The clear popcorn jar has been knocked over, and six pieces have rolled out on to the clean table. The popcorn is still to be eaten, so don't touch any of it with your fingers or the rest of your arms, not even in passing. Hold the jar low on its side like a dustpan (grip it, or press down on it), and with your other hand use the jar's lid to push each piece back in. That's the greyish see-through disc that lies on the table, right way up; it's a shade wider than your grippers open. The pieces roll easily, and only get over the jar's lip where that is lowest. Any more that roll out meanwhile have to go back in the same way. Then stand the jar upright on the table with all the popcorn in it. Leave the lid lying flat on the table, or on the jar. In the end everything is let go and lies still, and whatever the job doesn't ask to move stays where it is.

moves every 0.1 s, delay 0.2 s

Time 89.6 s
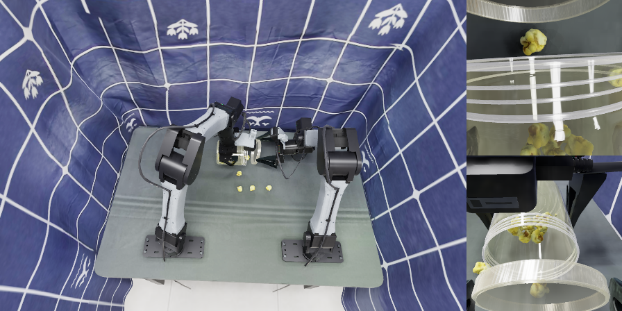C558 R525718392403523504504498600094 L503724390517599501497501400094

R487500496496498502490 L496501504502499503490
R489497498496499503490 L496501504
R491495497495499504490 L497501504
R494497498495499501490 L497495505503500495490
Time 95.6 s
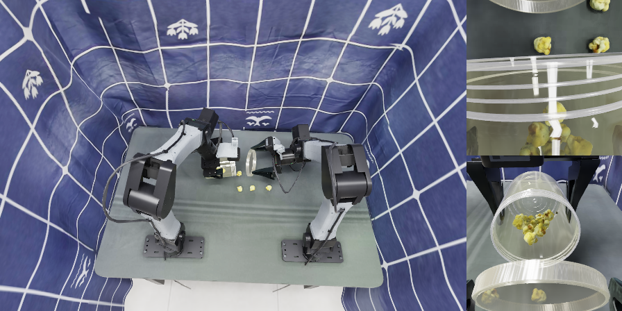C558 R519709375403524499498497600094 L492715372534594503504502400094

R498507496496501500490 L498509500500499505490
R498507496495501500490 L498509501500499505490
R498507496496500500490 L498509501500499505490
R499506496496500500490 L496507501500499504490
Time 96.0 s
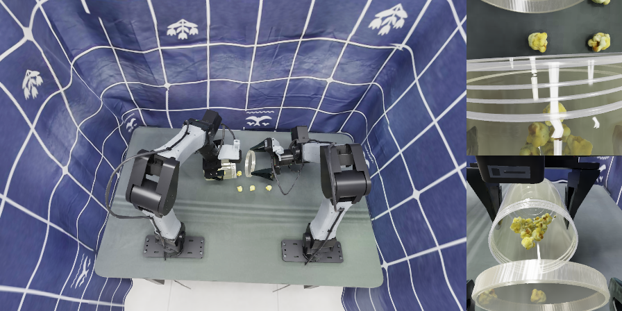C558 R518710374403524499498497600094 L493718371530595501504500400094

R499504496497500500490 L496504502501499503490
R500502496 L496502502
R500502497 L497501502
R500502497 L497501502
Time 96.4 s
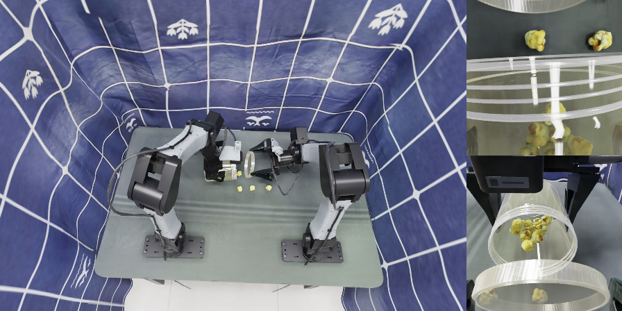C558 R518711374403524499498499600094 L493719371528596500505498400094

R500502497 L497501502
R500502497 L497501502
R500502497 L497501502
R500502497 L498501502
R500502497 L498501501
R500501498
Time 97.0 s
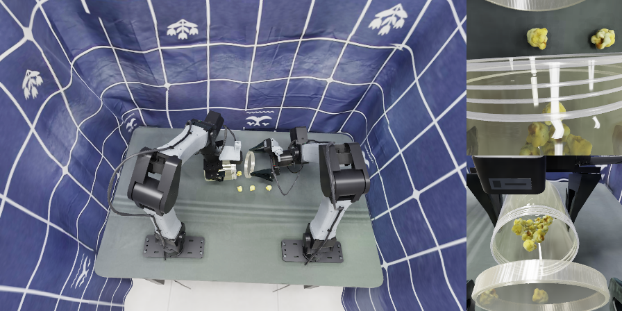C558 R518712374403524499498499600094 L492720371527596501505499400094

hold
hold
hold
hold
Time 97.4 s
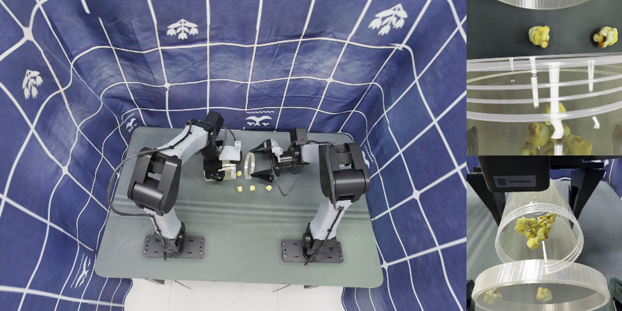C558 R518712373403524498499501600094 L492720372527596501505500400094

hold
R499506500 L501505499501500503490
R499512500 L502510499501500507490
R499517500 L503513499501499509490
R499519499 L501515500500498511490
R497515499498499500490 L499513500500498510490
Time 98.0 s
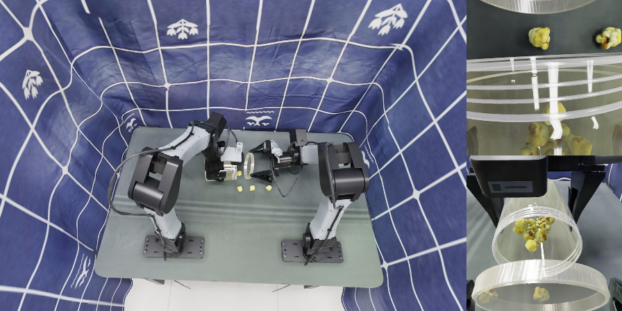C558 R518714374403523499498498600094 L493721372524597503504502400094

R496511499 L498509501501498508490
R491506499499497500490 L498504503501498505490
R487504499499497500490 L498502502500498503490
R486502500499497500490 L498502501
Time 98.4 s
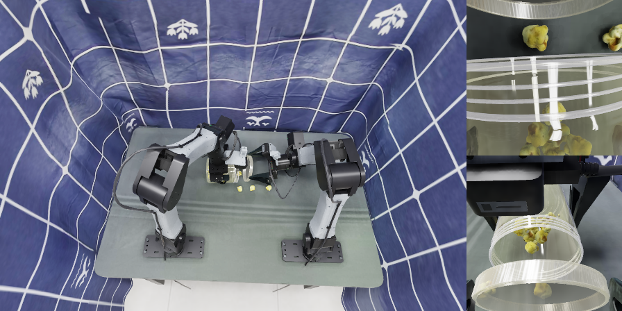C558 R517718373403522497497499600094 L494725371515599503504502400094

R488500501497498500490 L499501501
R491498501497499501490 L499501501
R491496502498499502490 L499501501
R494497505498500499490 L499497503502501495490
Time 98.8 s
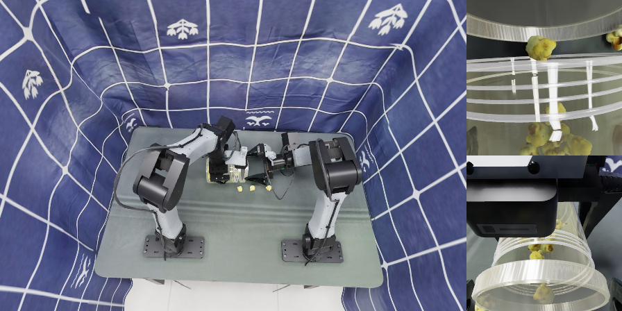C558 R512717373402521493493498600094 L494725371514599503505503400094

R497500506498500497490 L499493504504501488490
R499494508502501494490 L501492503504502483490
R497485511508501493490 L501490500502502481490
R496477512511501488490 L503486499502503480490
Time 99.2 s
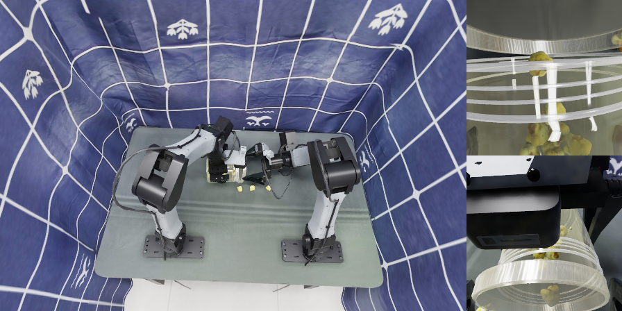C558 R511717372403521491492503600094 L494725372519598506506505400094

R495469512513501484490 L505484499503504479490
R495467514516500483490 L506482499504504478490
R496471514516501482490 L506481499504504478490
R496472513514501482490 L507480499505504477490
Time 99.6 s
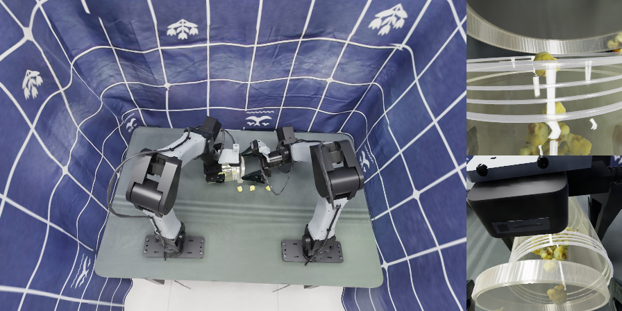C558 R509713371406532489491507599094 L493724372535594507507504400094

R495470512511502481490 L507479500506504476490
R494463513512502482490 L505475499509502476490
R493459514512502483490 L504472500512500476490
R495461514511503485490 L504469500516498478490
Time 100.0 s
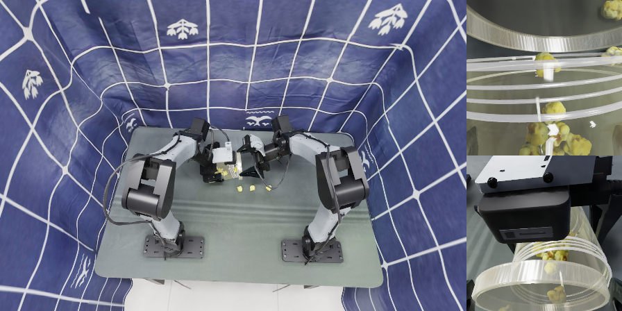C558 R507706371413549489491505599094 L493722373552585510509506401094

R496464513510503487490 L503470500517497480490
R504478510507503493490 L502474500517494484490
R510488507506502498490 L499477503516492486490
R517493508505501505490 L500480505516490489490
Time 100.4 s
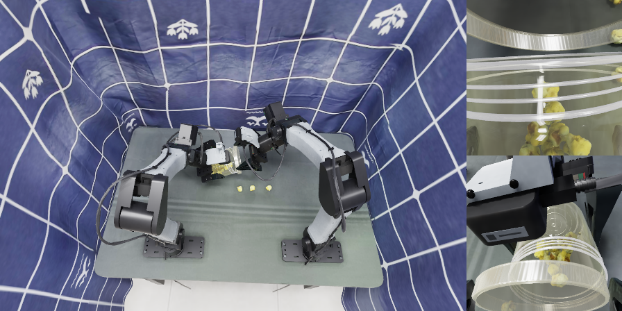C558 R505698372422561491491503600094 L493716375565571527515523404094

R522493508505500511490 L502482508515490490490
R526500506502500513490 L500486510514489492490
R525504504500499514490 L497491513513487494490
R518503502501498513490 L496498515512486496490
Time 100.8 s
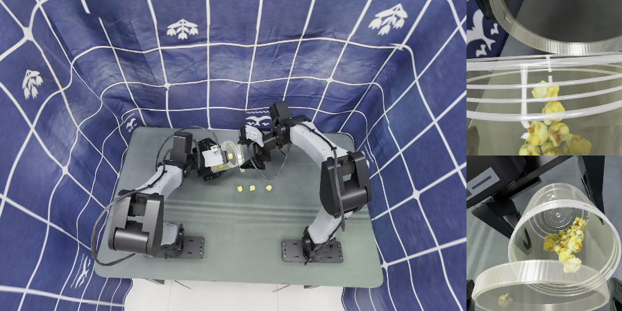C558 R509698373419559493493502600094 L493710379568554549527543414094

R514504501501498512490 L494503516510484498490
R511503500502498510490 L493504518510483498490
R510502501503499509490 L491504519510483498490
R510501498503499508490 L489500518510483497490
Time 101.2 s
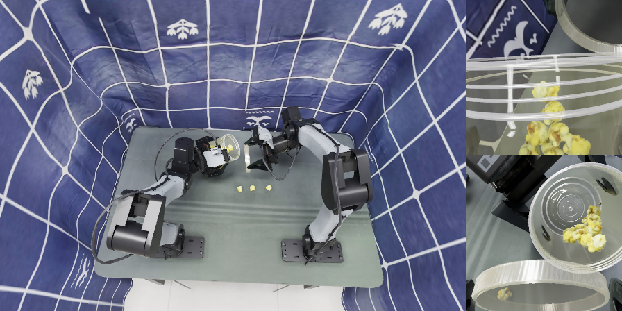C558 R515700374413548492492503600094 L493707384563539567540557428094

R510501495504500508490 L489499516510483497490
R511500492504500508490 L489493507508487497490
R511498490505500507490 L489489500506490496490
R511496489506500507490 L491490490500496500490
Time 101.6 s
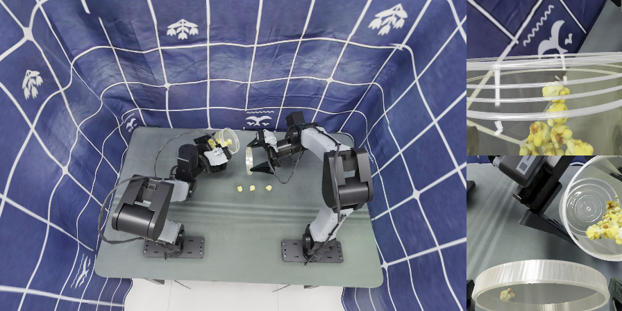C558 R517701372409541491491502600094 L492706390554526580551565444094

R510495487506500507490 L495491484496501503490
R509495488506500506490 L498486479494506505490
R508496489506501506490 L500480479494509507490
R508496490506501505490 L504475480494511507490
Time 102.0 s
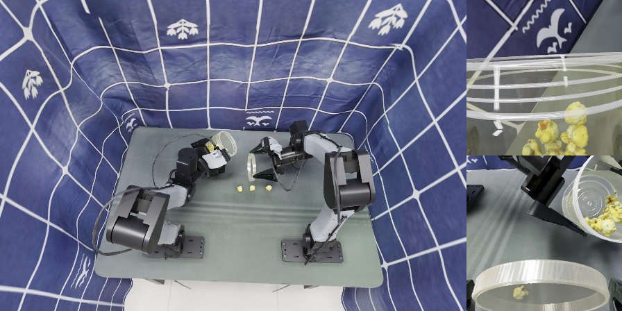C558 R519704367407536491491503600094 L489708385550533580553562441094

R508495491505501504490 L505468484496512506490
R507494493504501504490 L506471484496512506490
R507495493504501504490 L507476482494513506490
R507495493503501503490 L508478484492512507490
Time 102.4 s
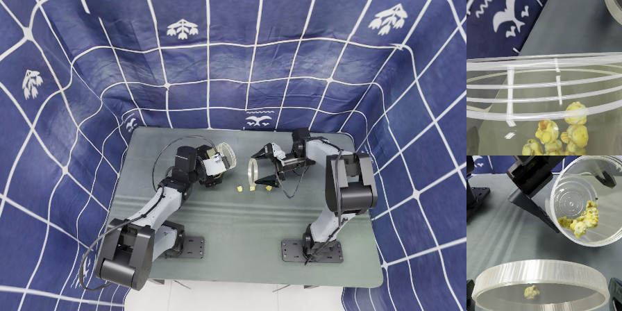C558 R520705363406532491491501600094 L490710374553553566541552425094

R506495494503501503490 L508478486490512507490
R506496497504501502490 L508476489491511507490
R506498498503501502490 L507476490492510507490
R505498499503501503490 L508477490492509506490
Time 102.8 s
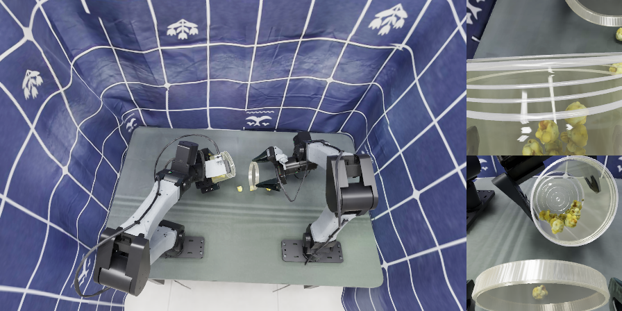C558 R521705360405529491491502600094 L490709365552571547529537412094

R504499499503501503490 L507477492491508506490
R503498499503501503490 L506480494490506507490
R501497500503501503490 L506482496490504507490
R499499500503501502490 L505496498491503508490
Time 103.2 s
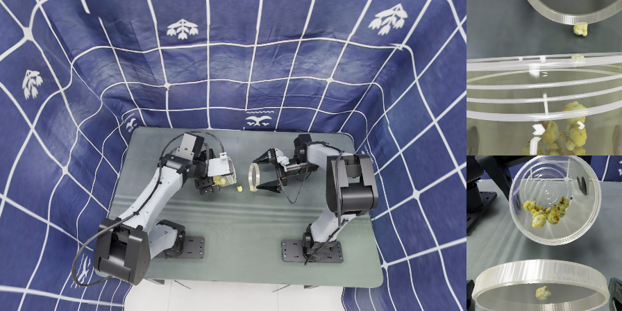C558 R521706359404527491491501600094 L491707359548583528519521404094

R498500499502500502490 L503510500492502509490
R499499499 L501509501495501507490
R498500500 L500509500496500506490
R497504500500501501490 L501508500496500505490
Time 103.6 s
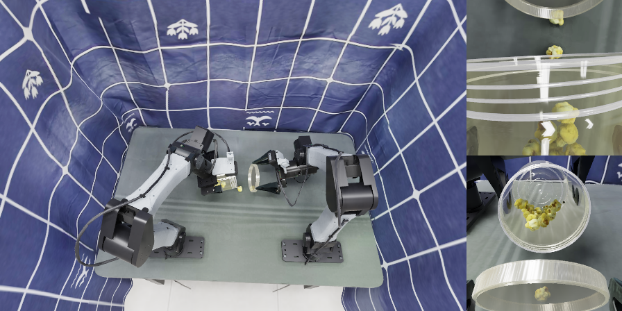C558 R521707358404525492491499600094 L492710356540591513513509401094

R496505498 L501511499495499506490
R497503497496501501490 L501508499496499504490
R497503498496500501490 L501505500498499504490
R498503499 L502505501499499503490
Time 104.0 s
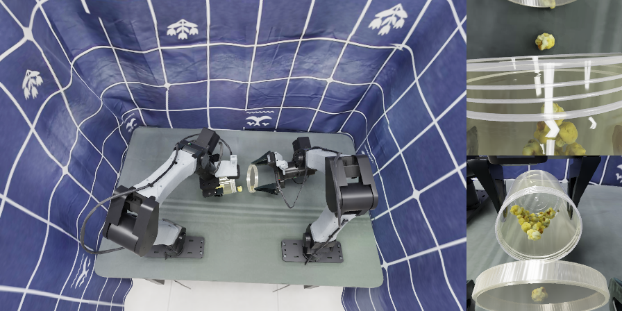C558 R520709358403525492491497600094 L492715355534594507512503401094

R498504500 L502506501499500503490
R498506499 L502506501499500503490
R498506499 L502506501499500503490
R498507499497500500490 L502506501
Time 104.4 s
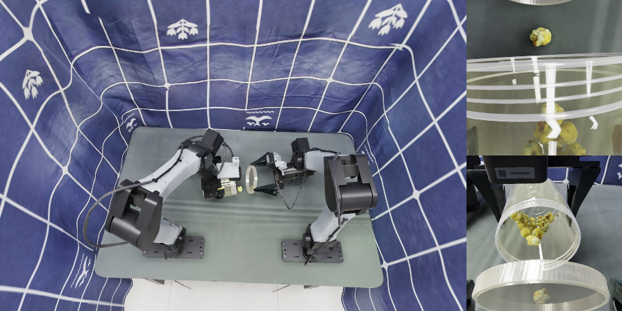C558 R519710358403524492491498600094 L492718354529595505512501401094

R498506499497501500490 L501505501499499502490
R499504499497501500490 L501503500
R500501499496500500490
hold
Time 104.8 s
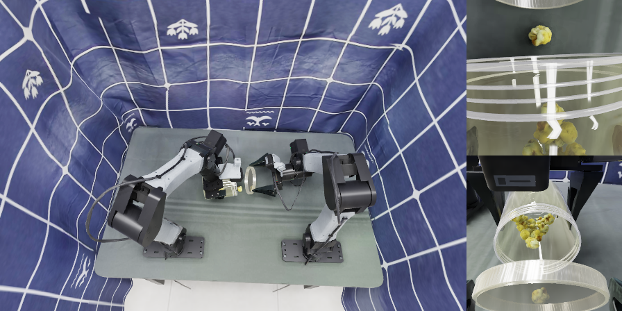C558 R519712358403523492491498600094 L493720354527596504512500401094

hold
R500498503
R500497504
R500497504
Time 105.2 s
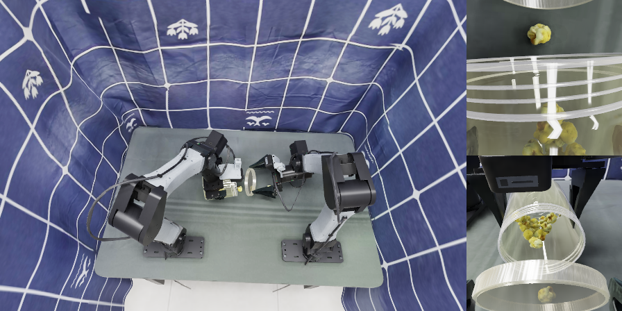C558 R519713357403523491492502600094 L493720354526596503513500401094

R500497504
R499497505
R499497505
R500497504
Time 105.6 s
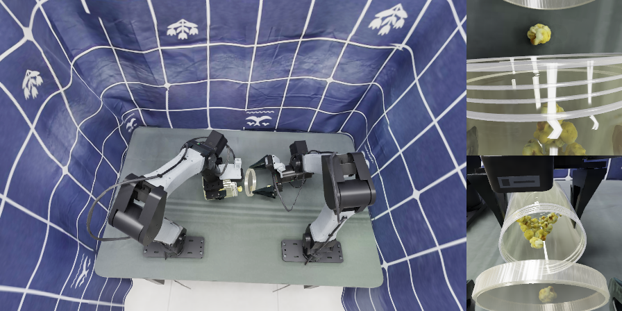C558 R519713357403523491491502600094 L493720354526596503513500401094

R500497504
R500497504
R499497505
R500497505
R500497504
R500497504
R499497505
R499497505
R500497504
R500497504
R500497504
R499497505
R499497505
R500497504
R499504505 L501504501501500503490
R499510506 L503509502502500507490
R499514505 L503512502503499510490
R499516503 L501513503504498512490
R497513500501499500490 L498510504504497510490
R496511497 L497507504504497508490
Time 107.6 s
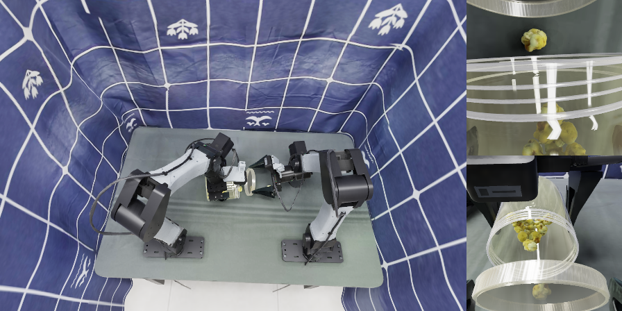C558 R518716359403523492491500600094 L495723353521598504510501401094

R491506496499498500490 L496504504503497506490
R487505495497497499490 L496502503502498504490
R487503495495496499490 L496502503502498503490
R489501496494497500490 L496501503
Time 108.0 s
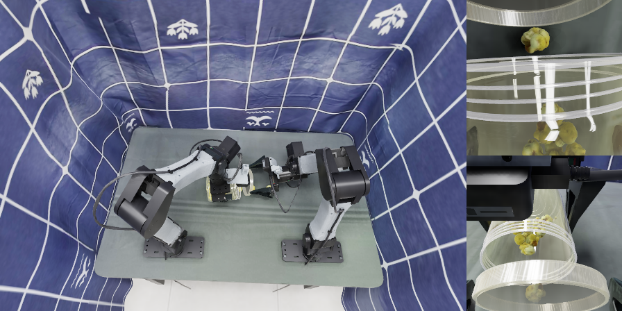C558 R516718359403522490489495599094 L495725354514599506511505401094

R491498499496498501490 L497501503
R491496501497498502490 L497501503
R494495504499499500490 L498498504503500495490
R496495507501500497490 L498494505505501488490
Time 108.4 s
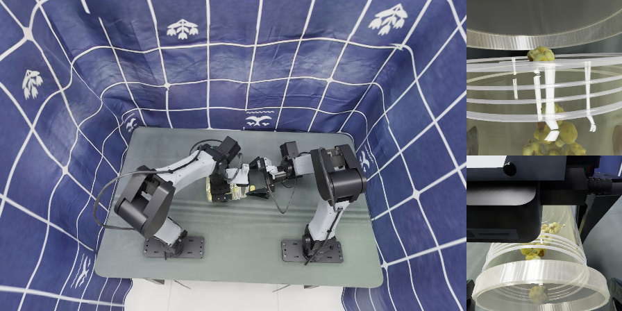C558 R512717358403520485484497599094 L495725354514599506511505401094

R496491508504501494490 L499494503504501484490
R495485509507501493490 L500494498503503482490
R496478509507501488490 L501495495501504483490
R495473508507502485490 L501493494501504483490
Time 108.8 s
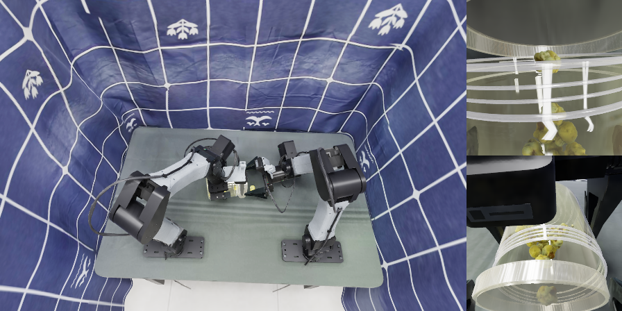C558 R511717357404523484484500599094 L495723356524596512513509401094

R494472509510501484490 L501492496501504482490
R494472508510501484490 L500492496502504481490
R493471508509501485490 L501492495503504480490
R492468507509502485490 L501491495504504480490
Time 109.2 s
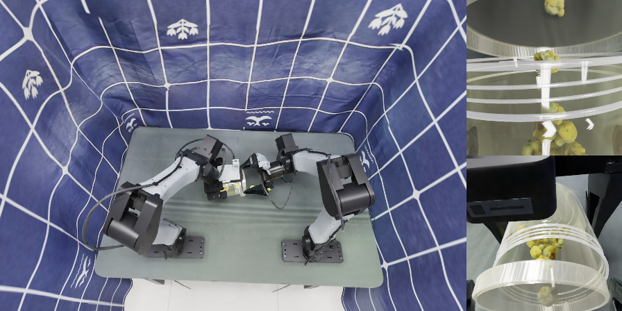C558 R510712357409539484484501599094 L495721356541590513514508401094

R491463508509502486490 L500488497507502481490
R490458510508502487490 L500486498510501482490
R490460511507502489490 L498484500513498484490
R490464511506501491490 L497485501513495485490
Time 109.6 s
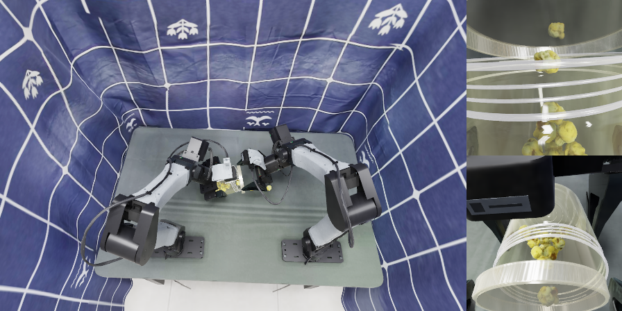C558 R508706357418556486484501599094 L495718357558580518515511402094

R494473511505501495490 L496487504514493488490
R498481511504501498490 L494489507514490490490
R507493506500501504490 L493493513513489493490
R514502503497500508490 L492496518512487495490
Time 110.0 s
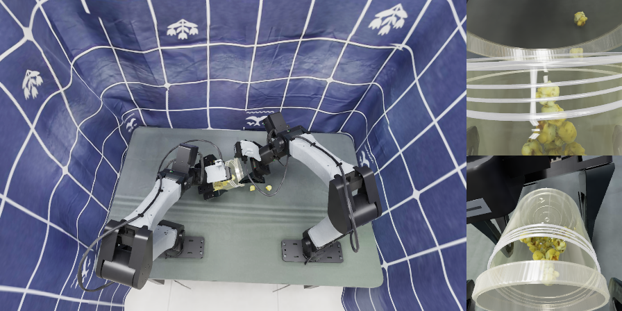C558 R506698360424564488484500599094 L495712359568565535522528407094

R520504501496500512490 L490503525510485498490
R522507498495499514490 L488507529509483500490
R519503497497498515490 L487510531508482501490
R517501500499498514490 L487511531508483501490
